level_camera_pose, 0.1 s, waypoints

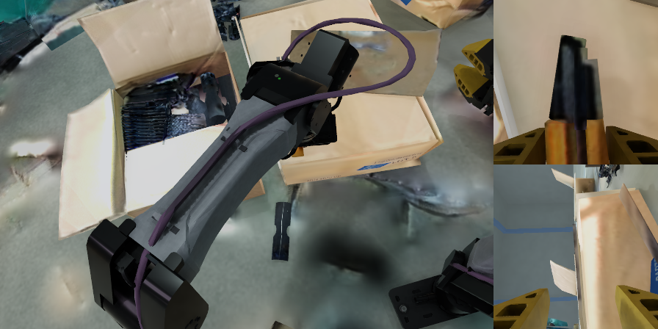R 282 561 420, -62 4 78, 5 100 -1, 46. L -11 552 310, -4 91 40, 100 3 2, 40. Camera 720, -17 90 41, 98 19 0
R571640355438504578505600499046 L497638328496591540600503502040

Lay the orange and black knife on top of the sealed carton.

R571640355437504578505600499046 L498639331499591542600501500000
